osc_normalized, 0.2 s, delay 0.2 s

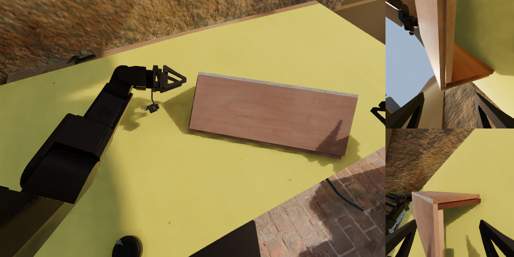R 521 -529 111, 72 66 -21, 32 -58 -75, 83. L 634 65 105, 13 -96 -24, 54 27 -80, 67. Base. Camera 219 26 519, 50 0 -87, 0 -100 0

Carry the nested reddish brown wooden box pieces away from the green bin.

[-0.008, 0.010, 0.097, -0.015, -0.002, 0.019, -0.70, -0.002, -0.005, 0.113, 0.000, -0.026, -0.010, -0.34, 0.000, 0.000, 0.000]
